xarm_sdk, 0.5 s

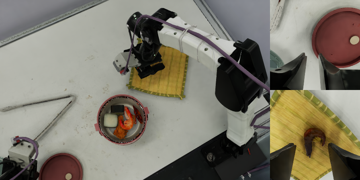R 392 -193 46, -5 27 -96, 100 3 -5, 59. L 243 309 75, 30 -31 -90, -70 -71 1, 22. Camera 158 2 775, 23 -14 -96, -48 -88 1
right.set_servo_cartesian([392.3, -192.5, 46.2, -177.3, -15.5, 91.3])
right.set_gripper_position(572)
left.set_servo_cartesian([243.3, 309.1, 75.3, 179.2, -25.5, -44.1])
left.set_gripper_position(210)

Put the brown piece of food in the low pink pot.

right.set_servo_cartesian([397.2, -193.2, 21.7, -178.9, -15.5, 91.7])
right.set_gripper_position(567)
left.set_servo_cartesian([243.3, 309.2, 75.4, 179.3, -25.5, -44.2])
left.set_gripper_position(208)
